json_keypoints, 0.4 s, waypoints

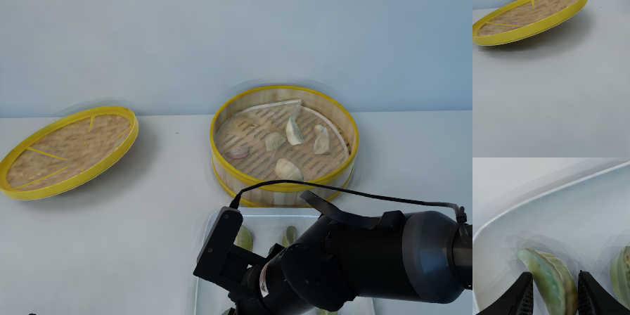R 210 19 39, 15 35 -93, 93 -37 1, 28. L 171 288 133, 93 -3 -37, -7 -99 -8, 99. Camera 15 8 533, 69 2 -72, -1 -100 -4
{"right": {"points": [192.8, -22.9, 149.8, 188.3, 28.1, 38.7, 232.6, 10.3, 39.0]}, "left": {"points": [60.2, 291.8, 178.4, 167.5, 228.9, 128.5, 175.3, 347.6, 138.4]}}

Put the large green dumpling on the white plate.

{"right": {"points": [197.6, -22.1, 146.4, 192.1, 32.2, 36.0, 243.9, 10.4, 36.9]}, "left": {"points": [60.3, 291.7, 178.4, 167.5, 228.7, 128.5, 175.4, 347.5, 138.3]}}
